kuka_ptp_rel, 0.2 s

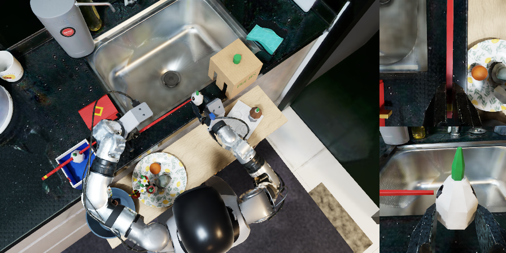R joints -15 -27 10 -21 40 28 -15, 386 -117 68, 96 25 -12, 25 -97 -1, 38. L joints -96 57 -70 12 -30 58 -79, 331 107 103, 12 -41 -91, -96 -27 0, 6. Camera 4 45 1070, 29 -10 -95, -33 -95 0

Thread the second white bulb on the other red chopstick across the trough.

R: PTP_REL {A1 -0.09, A2 0.49, A3 0.60, A4 -0.52, A5 -0.22, A6 0.38, A7 -0.75}
R: GRIP(0.0)
L: PTP_REL {A1 0.02, A2 -0.06, A3 -0.13, A4 0.25, A5 0.08, A6 -0.42, A7 -0.33}
L: GRIP(0.0)
